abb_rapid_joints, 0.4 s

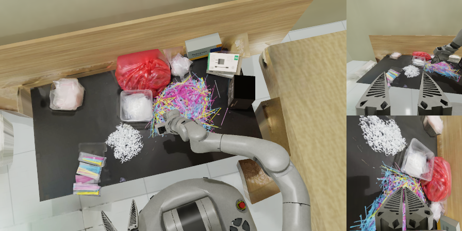R joints 28 -28 -104 -84 28 -45 22, 665 -45 70, 45 17 -88, 89 -1 45, 4. L joints 127 -17 -7 -163 5 17 -19, 333 264 238, 92 1 -38, 0 -100 0, 119. Camera 353 27 1416, 22 -8 -97, -33 -94 0
T_ROB_R: MoveAbsJ [28.4,-28.3,-103.8,-84.2,28.2,-45.1,22.1], vmax, fine, tool0;
T_ROB_R: g_MoveTo 3.8;
T_ROB_L: MoveAbsJ [126.6,-17.1,-6.5,-162.6,4.7,16.5,-18.9], vmax, fine, tool0;
T_ROB_L: g_MoveTo 119.0;

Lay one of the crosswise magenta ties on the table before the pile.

T_ROB_R: MoveAbsJ [29.1,-28.7,-103.4,-85.1,28.7,-45.9,22.4], vmax, fine, tool0;
T_ROB_R: g_MoveTo 1.7;
